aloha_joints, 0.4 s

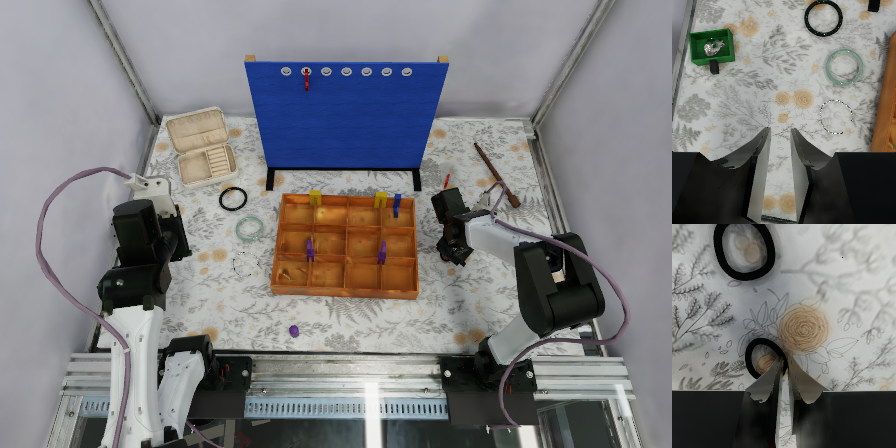R joints 16 93 46 -29 25 56, 287 -270 18, 33 -34 -88, -70 -72 1, 5. L joints 7 41 50 -45 0 0, 227 344 226, 80 14 -59, 16 -99 -2, 18. Camera -176 25 981, 50 0 -87, 0 -100 0
[0.130, 0.721, 0.866, -0.782, -0.003, 0.006, 0.20, 0.274, 1.617, 0.796, -0.507, 0.433, 0.982, 0.05]

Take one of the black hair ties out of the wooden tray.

[0.130, 0.721, 0.866, -0.782, -0.003, 0.006, 0.20, 0.274, 1.629, 0.787, -0.480, 0.441, 0.986, 0.00]
